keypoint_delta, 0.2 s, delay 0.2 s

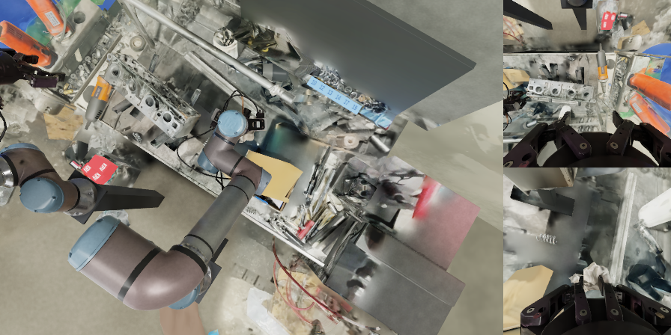R -41 1082 287, 6 97 22, 46 -22 86, 34. L -554 749 366, 28 86 42, -84 1 55, 88. Camera 1170, 0 99 12, 100 0 0

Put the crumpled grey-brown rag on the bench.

R495507501514492529483508470
